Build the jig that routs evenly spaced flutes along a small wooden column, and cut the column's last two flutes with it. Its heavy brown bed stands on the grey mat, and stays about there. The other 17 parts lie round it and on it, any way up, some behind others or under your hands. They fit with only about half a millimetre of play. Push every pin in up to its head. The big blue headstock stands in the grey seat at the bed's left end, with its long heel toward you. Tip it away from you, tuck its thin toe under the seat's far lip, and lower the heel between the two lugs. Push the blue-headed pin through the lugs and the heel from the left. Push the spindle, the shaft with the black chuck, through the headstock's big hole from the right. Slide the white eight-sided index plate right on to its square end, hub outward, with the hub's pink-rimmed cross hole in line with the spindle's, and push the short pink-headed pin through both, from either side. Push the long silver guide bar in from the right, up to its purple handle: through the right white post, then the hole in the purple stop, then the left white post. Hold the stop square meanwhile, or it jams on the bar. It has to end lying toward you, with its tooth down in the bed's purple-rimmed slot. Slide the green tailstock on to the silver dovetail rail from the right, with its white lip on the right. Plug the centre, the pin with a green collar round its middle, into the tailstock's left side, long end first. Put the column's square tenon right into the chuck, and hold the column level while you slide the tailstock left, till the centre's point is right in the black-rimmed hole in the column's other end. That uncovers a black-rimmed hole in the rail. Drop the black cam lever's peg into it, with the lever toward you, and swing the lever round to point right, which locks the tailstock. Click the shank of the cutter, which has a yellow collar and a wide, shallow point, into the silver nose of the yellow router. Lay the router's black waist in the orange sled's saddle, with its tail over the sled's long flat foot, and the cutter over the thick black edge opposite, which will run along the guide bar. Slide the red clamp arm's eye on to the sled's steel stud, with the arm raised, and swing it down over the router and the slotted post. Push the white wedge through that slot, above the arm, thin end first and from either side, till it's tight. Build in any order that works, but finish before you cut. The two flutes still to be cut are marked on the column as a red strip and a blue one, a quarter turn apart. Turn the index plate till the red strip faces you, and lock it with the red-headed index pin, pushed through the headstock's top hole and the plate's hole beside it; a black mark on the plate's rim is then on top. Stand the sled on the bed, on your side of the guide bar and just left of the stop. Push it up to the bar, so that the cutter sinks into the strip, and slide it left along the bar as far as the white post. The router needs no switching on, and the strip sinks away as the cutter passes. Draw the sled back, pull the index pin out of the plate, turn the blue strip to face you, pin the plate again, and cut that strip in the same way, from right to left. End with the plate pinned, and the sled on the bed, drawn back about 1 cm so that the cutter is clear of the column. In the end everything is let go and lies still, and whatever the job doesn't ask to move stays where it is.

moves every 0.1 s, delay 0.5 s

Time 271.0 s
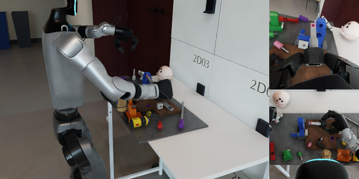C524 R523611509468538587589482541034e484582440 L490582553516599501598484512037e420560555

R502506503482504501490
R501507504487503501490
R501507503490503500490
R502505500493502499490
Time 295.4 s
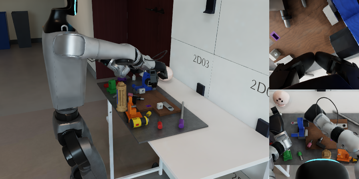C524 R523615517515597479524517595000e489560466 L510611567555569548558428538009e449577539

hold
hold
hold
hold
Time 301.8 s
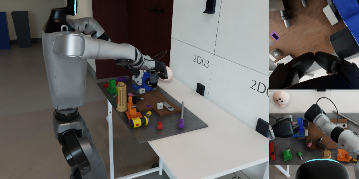C524 R523615517515597479524517595000e489560466 L503611545553581524538502408009e447551550

L500498498
L502500498
L503501498
L503500499
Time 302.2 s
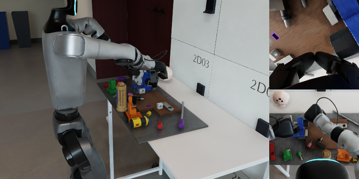C524 R523615517515597479524517595000e489560466 L503611545553582524538502408009e447551550

L503499500
L501498499
L501496498
L501497496
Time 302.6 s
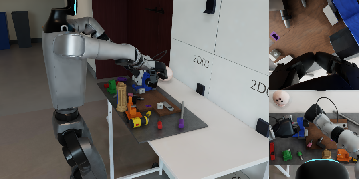C524 R523615517515597479524517595000e489560466 L503611545553581524538502408009e446551550

L502499495
L502499496
L502499496
L501499496
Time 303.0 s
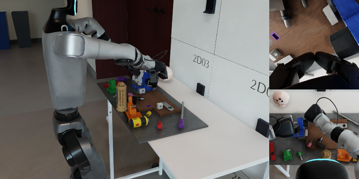C524 R523615517515597479524517595000e489560466 L503611545553581524538503408009e447551550

L501499496
L501499496
L501499496
L501499496
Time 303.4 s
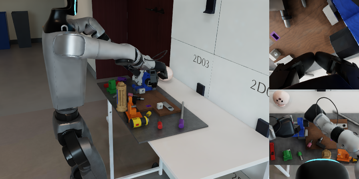C524 R523615517515597479524517595000e489560466 L503611545553581525538503408009e447551550

L502499497
L501499497
L501499498
L501499497
L501499498
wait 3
L500499501
L499499503
L500499503
L500500505
L499499507
L497497506502498501494
L496499506502497501494
L496501506
L498504507
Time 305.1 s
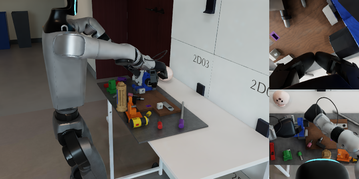C524 R523615518515597479524517596000e489560466 L504611543554581521536501407009e447551550

L499505508
L501504508
L502503509
L500500509
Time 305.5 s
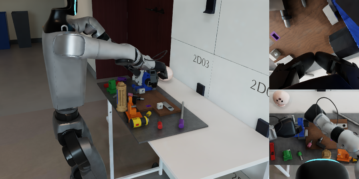C524 R523615517514597479524517595000e489560466 L504610542554582522536501407009e447550550

L499498508501497501494
L497498506501497500494
L495498506501497500494
L495500507502497500494
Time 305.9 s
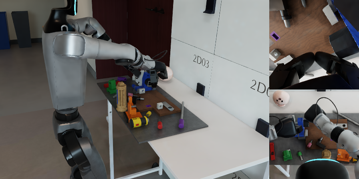C524 R523615517515597479524517595000e489560466 L504611542554581522535501406009e448551550

L496503506501497500494
L498504508
L500505508
L501504508
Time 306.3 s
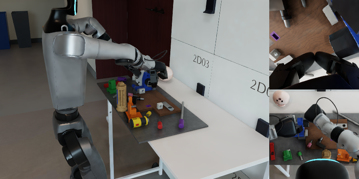C524 R523615517515597479524517596000e489560466 L504610542554582521536501407009e448551550

L502502508
L500500508501497502494
L499498507502497501494
L498499507502497501494
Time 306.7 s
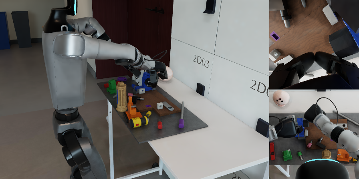C524 R523615517514597479524517596000e489560466 L504611542555581522536501407009e447551550

L497501507502497500494
L497501508502497500494
L498501509502497500494
L498502509502497501494
